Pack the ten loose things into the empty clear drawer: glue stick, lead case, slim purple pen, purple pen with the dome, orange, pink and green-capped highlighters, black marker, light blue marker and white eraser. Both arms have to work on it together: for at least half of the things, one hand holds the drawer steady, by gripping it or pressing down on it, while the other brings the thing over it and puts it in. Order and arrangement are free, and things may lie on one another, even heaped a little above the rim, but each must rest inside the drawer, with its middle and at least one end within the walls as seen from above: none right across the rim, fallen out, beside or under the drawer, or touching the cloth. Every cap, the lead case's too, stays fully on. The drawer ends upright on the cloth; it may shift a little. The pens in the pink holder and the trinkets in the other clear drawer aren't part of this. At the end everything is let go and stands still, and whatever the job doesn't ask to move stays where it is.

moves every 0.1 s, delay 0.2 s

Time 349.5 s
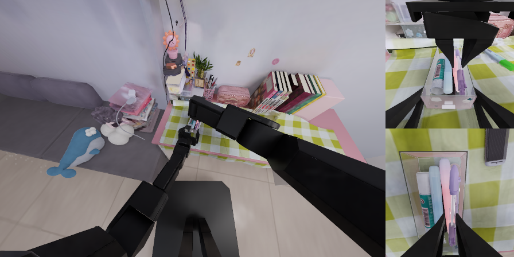C559 R508639347503600508594500467017e557572297 L500640335530525592595500469071e445607229

R501497504
R500498502
R500499502
hold
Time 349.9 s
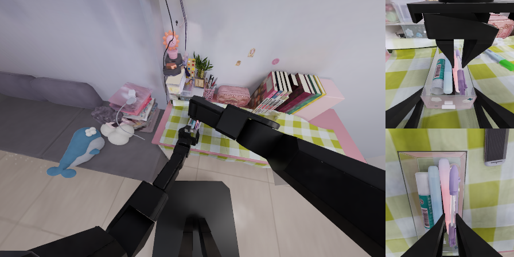C559 R509639347503600508594500467017e557572297 L500640335530525592595500469071e445607229

hold
hold
R500499502
R500499502
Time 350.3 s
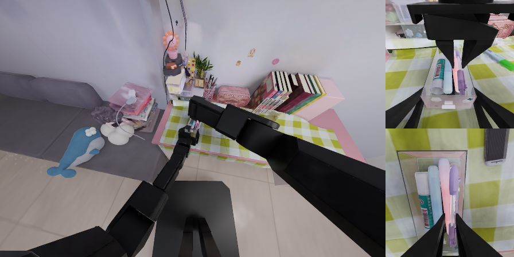C559 R509639347503600508594499467017e557572297 L500640335530525592595500469071e445607229

R501499502
hold
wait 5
R500492499
R500484498
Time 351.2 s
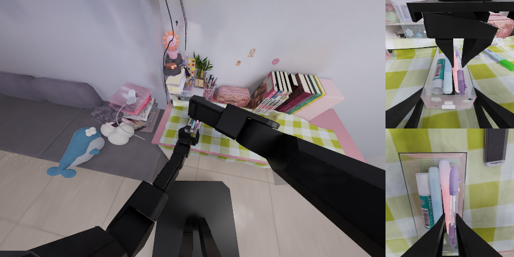C559 R509639347504600508594499467017e557571298 L500640335530525592595500469071e445607229

R511481509502497500508
R521483518502495500508
R530493516501498498506
R533499517501499498513
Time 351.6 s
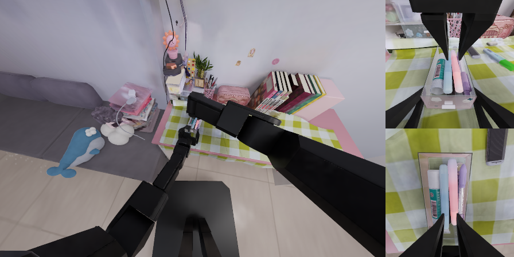C559 R508632349501600509595501470023e559569300 L500640335530525592595500469071e445607229

R530504516500497499512
R535504519500498498507
R542503523500500498512
R541504523500499498511
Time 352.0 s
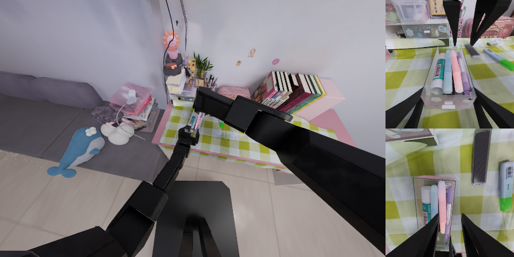C559 R518631356502599511597501476035e565565301 L500640335530525592595500469071e445607229

R537505521500500498507
R534506518
R528507514
R525507511499503500500
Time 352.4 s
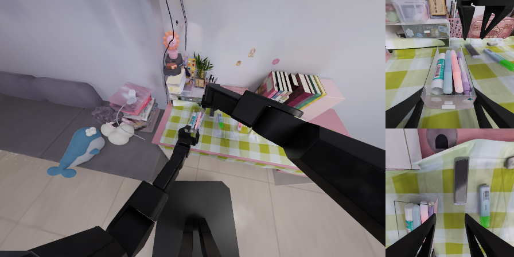C559 R528632364504599512598499480046e569562303 L500640335530525592595500469071e445607229

R518510505498503500500
R512511502498503501500
R506511499
R503511497
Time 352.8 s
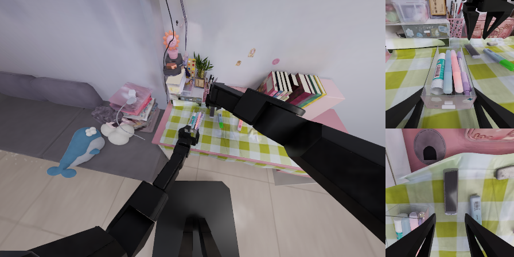C559 R534635367504599511598498478046e570561303 L500640335530525592595500469071e445607229

R502513496
R501514495498501502500
R498514494497501502500
R496511494498501502500
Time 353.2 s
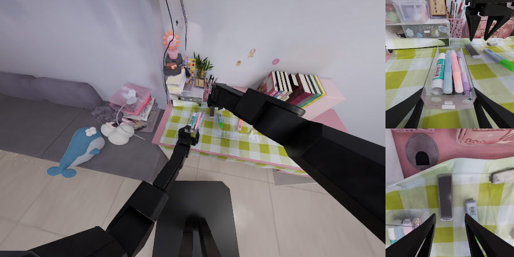C559 R536636369504599512597498477046e569561303 L500640335530525592595500469071e445607229

R496509494
R497507494
R497507494
R497507494
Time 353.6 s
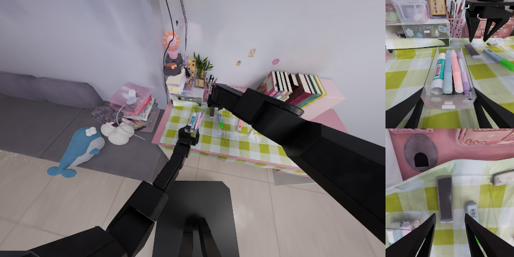C559 R536637369504599512597499477046e569562303 L500640335530525592595500469071e445607229

R497507494
R498507494
R498507494
R499505496
R499502499
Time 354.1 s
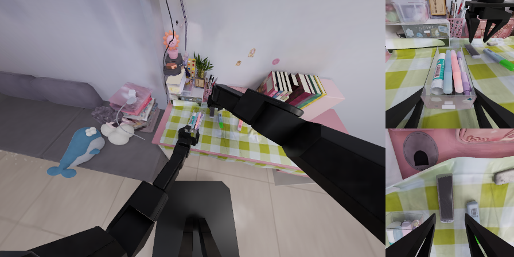C559 R536638368503599511597500476046e569562303 L500640335530525592595500469071e445607229

R499500500
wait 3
R496502499500497500500
R492503499500495500500
R494509498499496499500
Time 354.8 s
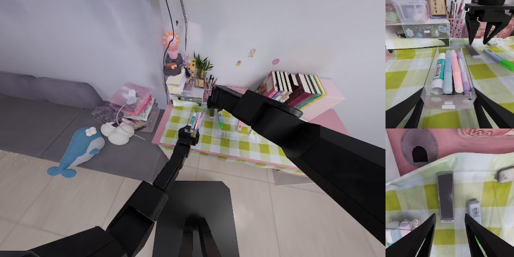C559 R535639367502599510597500477046e568563303 L500640335530525592595500469071e445607229

R498513499
R504512499
R506511498
R505511498
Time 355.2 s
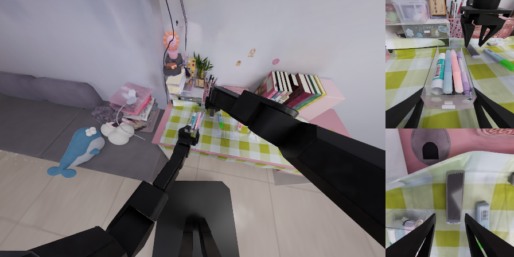C559 R532641368501599510598501481046e566563303 L500640335530525592595500469071e445607229

R503512498
R502510497
R502509498
R503510499
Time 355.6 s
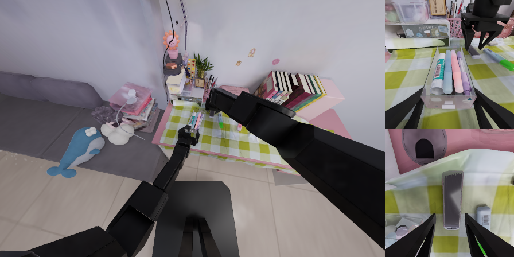C559 R533644367502599510598500481046e564563303 L500640335530525592595500469071e445607229

R502508498
R503505498
R503503499
R502502499500501500460
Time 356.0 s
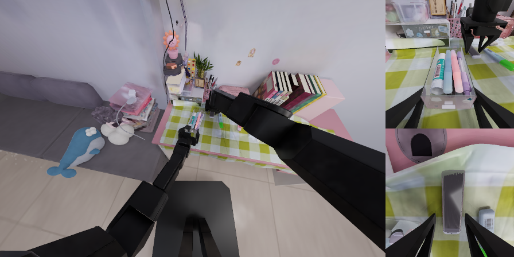C559 R533646367502599510598500481046e562564303 L500640335530525592595500469071e445607229

R502502499500501500460
R501502499500500500468
R502502499500500500472
R502502499500500500472
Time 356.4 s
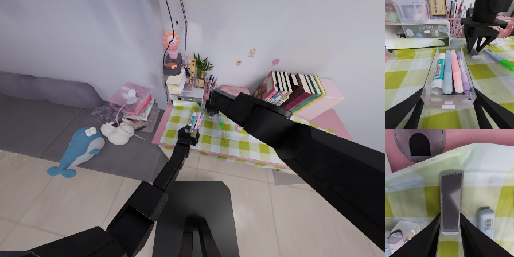C559 R533646367502599510598500481029e563564302 L500640335530525592595500469071e445607229

R502502499500500500472
R503502499
R501502499
R500502499
R500502499
R501494499
R501485499
R497467501
R503453506
R493456501504499499490
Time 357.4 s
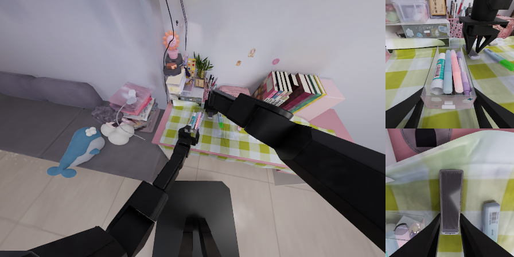C559 R530643364500600506598501479029e565564302 L500640335530525592595500469071e445607229

R480464493504500499490
R474471494504498500490
R473480490504498500490
R473488485503501499490
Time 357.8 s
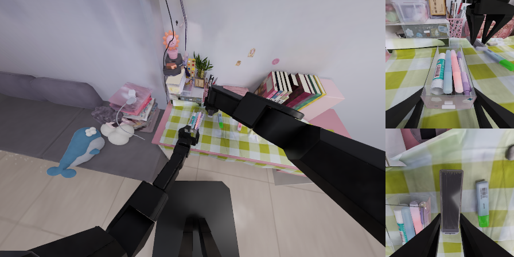C559 R526633359501600506597501476029e570564301 L500640335530525592595500469071e445607229

R469491482502500500490
R464496478501500500490
R462498474501500500490
R465497477
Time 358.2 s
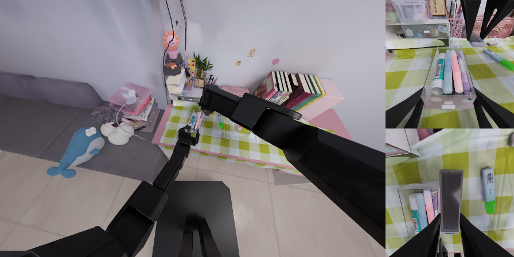C559 R520630354503600508595500469029e567565301 L500640335530525592595500469071e445607229

R476496487502498500490
R482499492
R485502492501500499490
R484504490
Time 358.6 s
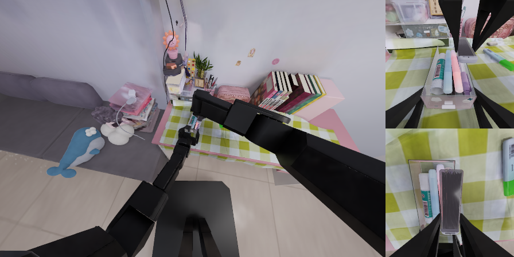C559 R511631347503600509595500468029e562569300 L500640335530525592595500469071e445607229

R484504492501499500490
R490502497
R494502500
R496503502
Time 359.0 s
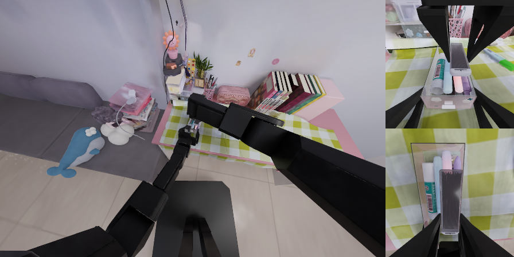C559 R506633343502600508595500468029e559571298 L500640335530525592595500469071e445607229

R497504503
R497506502
R498505503
R497502503
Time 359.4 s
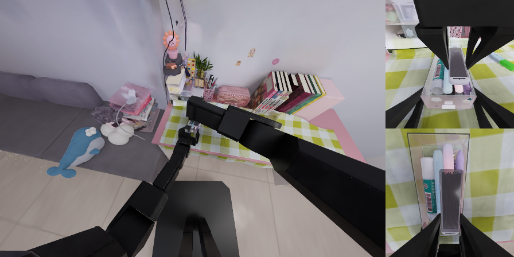C559 R506636342503600508595500468029e558572297 L500640335530525592595500469071e445607229

R497499504501500500514
R498497504501500500508
R498497504501500500507
R499497504
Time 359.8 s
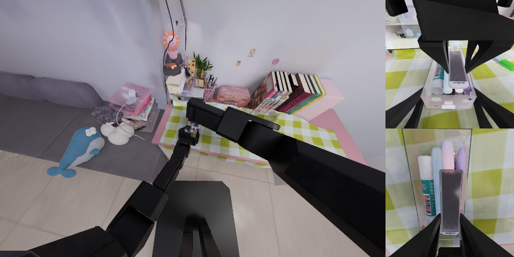C559 R505637342502600508595500469036e558573296 L500640335531525592595500468071e445607229

R500497504
R500497504
R499497504e497502499
R500497504e498502499
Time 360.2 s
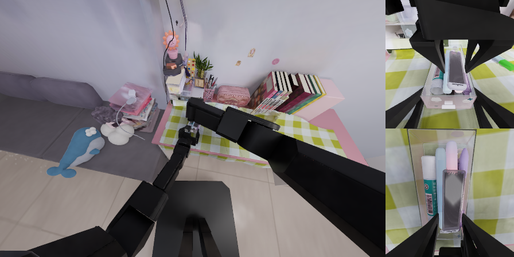C559 R505637342503600509595500469036e557573296 L500640335531525592595500468071e445607229

R498501499
R499502498
R500502498
R500501498
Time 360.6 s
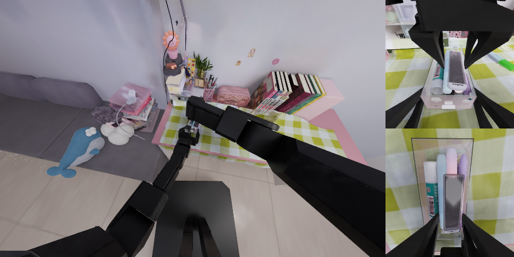C559 R506636344503599510595500468036e557573296 L500640335531525592595500468071e445607229

R499502498
hold
hold
hold
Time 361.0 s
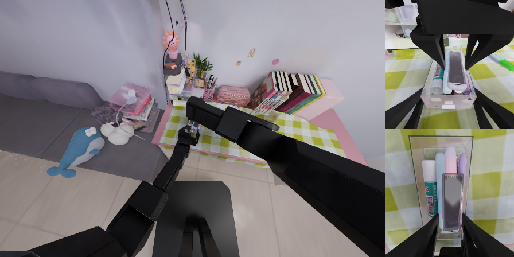C559 R506636343503600509595500468036e557573296 L500640335531525592595500468071e445607229

hold
R500492499
R499485499
R514481507502496499500
R530483513503493499500
R535485518504496498500
